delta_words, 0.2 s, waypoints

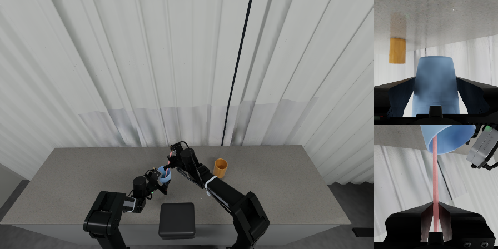R -112 719 461, -69 41 60, -72 -32 -61, 7. L -150 873 424, 59 38 71, -77 0 64, 71. Camera 1043, -2 71 70, 100 3 0

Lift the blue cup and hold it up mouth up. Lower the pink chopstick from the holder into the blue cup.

R right 1 down 8 away 1 ccw 1 tipleft 1 close 7 L right 0 close 15
